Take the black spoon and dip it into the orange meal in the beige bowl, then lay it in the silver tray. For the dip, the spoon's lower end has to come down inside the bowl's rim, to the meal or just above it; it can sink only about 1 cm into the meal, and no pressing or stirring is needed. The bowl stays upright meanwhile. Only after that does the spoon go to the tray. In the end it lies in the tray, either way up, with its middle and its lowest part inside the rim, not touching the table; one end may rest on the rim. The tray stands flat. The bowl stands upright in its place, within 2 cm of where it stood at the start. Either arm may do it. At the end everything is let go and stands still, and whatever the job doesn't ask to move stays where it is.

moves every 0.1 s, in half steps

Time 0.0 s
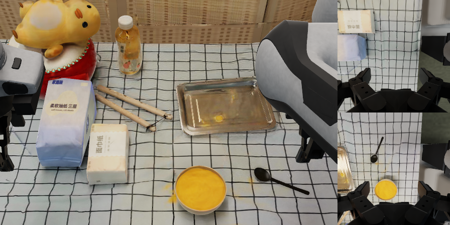C551 R558645354498600501502501400085e565561235 L437646349500600499503499400085e439560232

R506528510500508500484
R511556519500516500484
R513560519500516500485
R517582523496518500483
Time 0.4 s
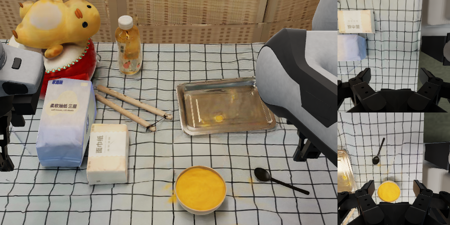C551 R559649356498600503498502400069e564560237 L437646349500600499503499400085e439560232

R519592527496520500485
R518602533496522498485
R520608537494522498480
R522610537494522498485
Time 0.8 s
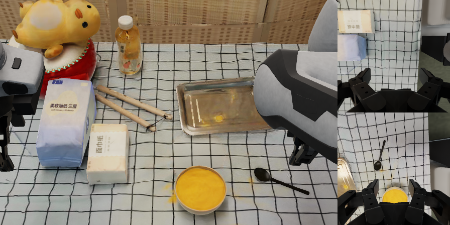C551 R562661360498600503488503401047e563556246 L437646349500600499503499400085e439560232

R522610539494522498485
R524608539494522498483
R524608537496522498484
R524608537496522498484
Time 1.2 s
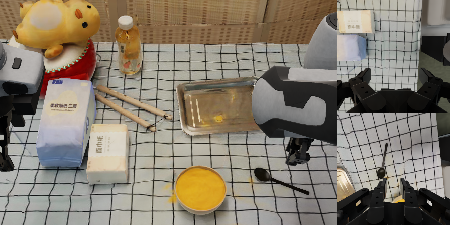C551 R565675365499600502479502402024e563553261 L437646349500600499503499400085e439560232

R522608537496520498500
R522608535496520498500
R520608537494520498500
R518604537494520498500
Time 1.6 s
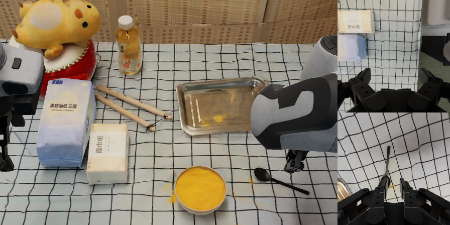C551 R568689369499600502470502405023e563553277 L437646349500600499503499400085e439560232

R516598535496520498500
R513588531496518498500
R511576525496514498500
R509564520496512498500
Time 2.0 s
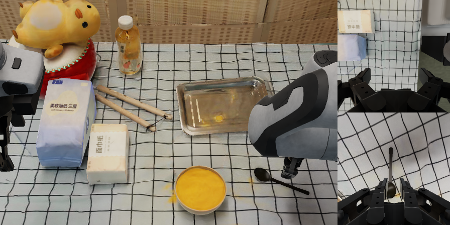C551 R570700372499600501462500407023e564555291 L437646349500600499503499400085e439560232

R507552516498508498500
R507544514
R506538510
R506536508
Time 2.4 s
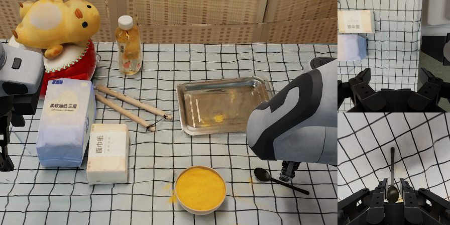C551 R570704373500600501461500408023e565556297 L437646349500600499503499400085e439560232

R506534508
R506534508
R506534508
R506530506
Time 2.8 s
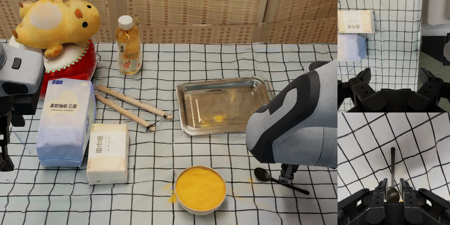C551 R570707374500600501460500408023e565557300 L437646349500600499503499400085e439560232

R504524506
R504520506
R504516506
R504516506
R504516506
R504516506
R504516506
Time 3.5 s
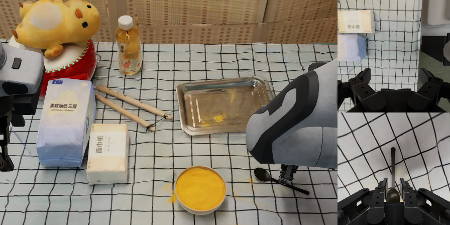C551 R570708374500600500460500408023e565558301 L437646349500600499503499400085e439560232

R504516504
R504516504
R504512502
R502508502
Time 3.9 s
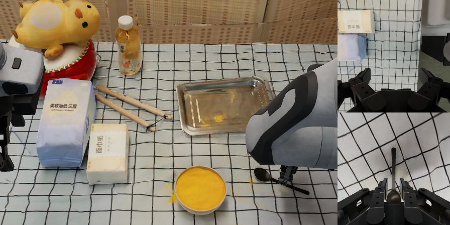C551 R571709374500600500459500409023e565558302 L437646349500600499503499400085e439560232

R502504502
R502504502
R502504502
R502504502
R502504502
R502504502
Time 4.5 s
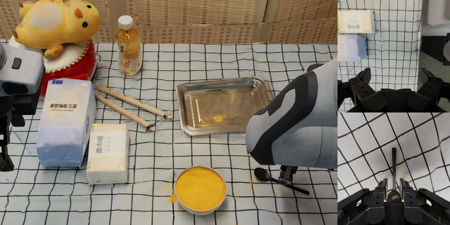C551 R571709374500600500459500409023e565558303 L437646349500600499503499400085e439560232

hold
hold
hold
hold
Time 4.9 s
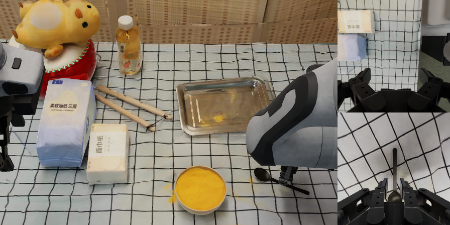C551 R571710375500600500459500409023e565559303 L437646349500600499503499400085e439560232

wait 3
R498506498
R498514498
R498514496
R498518496
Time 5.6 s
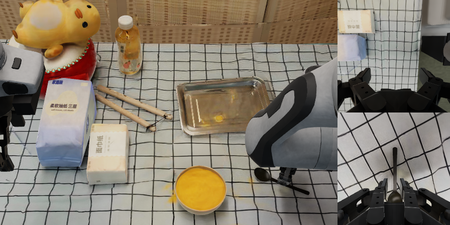C551 R571711375500600500460500409023e565559305 L437646349500600499503499400085e439560232

R498520496
R500518498
R500516498
R500516500
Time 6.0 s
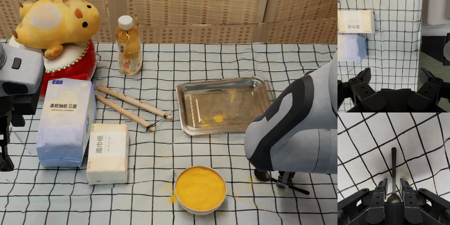C551 R570714374500600500460500409023e565560307 L437646349500600499503499400085e439560232

R500512500
R500510500
R500506500
hold
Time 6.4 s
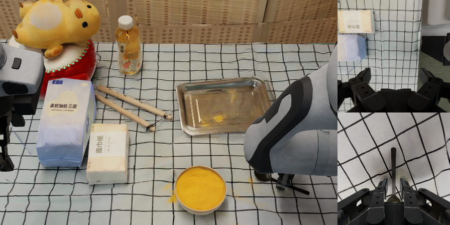C551 R570715374500600500460500409023e565561308 L437646349500600499503499400085e439560232

hold
hold
hold
R500500502500500500477
R500502500500500500477
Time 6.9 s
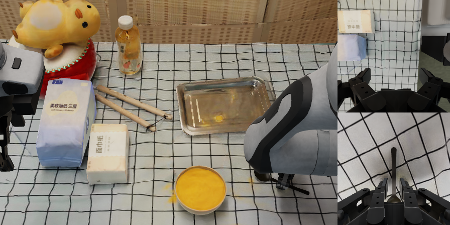C551 R570715374500600500460500409015e565561308 L437646349500600499503499400085e439560232

R500502500500500500478
R500502500500500500492
R500502500500500500492
R500502500500500500492
R498476498
R494450498
R482416493497494488492
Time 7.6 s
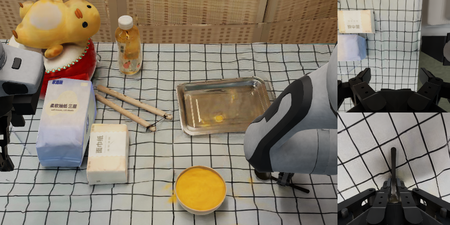C551 R570714375501600500460501408008e565560307 L437646349500600499503499400085e439560232

R471386485493488476492
R449368476492484468492
R434364467492482464492
R420376458492480462492
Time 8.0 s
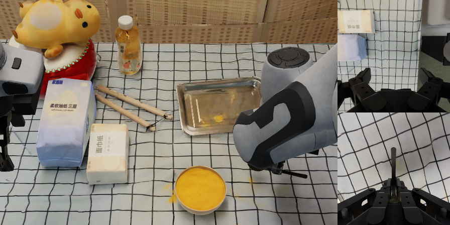C551 R563700374517599497468503405008e562556296 L437646349500600499503499400085e439560232

R412392454490478459492
R412416454490480461492
R416434456490482463492
R436452465491486470492
